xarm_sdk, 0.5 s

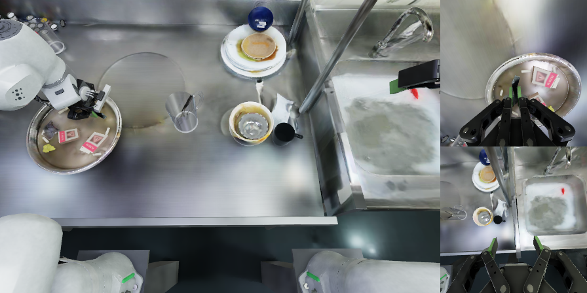R 343 -362 379, 47 1 -89, -2 -100 -2, 88. L 505 428 67, 11 0 -99, -97 23 -10, 12. Camera 74 3 699, 43 -1 -90, -1 -100 0
right.set_servo_cartesian([343.1, -362.2, 378.8, -178.9, -27.7, -1.5])
right.set_gripper_position(849)
left.set_servo_cartesian([504.9, 427.5, 67.1, -174.1, 1.5, -103.4])
left.set_gripper_position(118)

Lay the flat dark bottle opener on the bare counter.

right.set_gripper_position(850)
left.set_servo_cartesian([506.4, 426.9, 68.5, -174.2, 1.7, -103.5])
left.set_gripper_position(0)
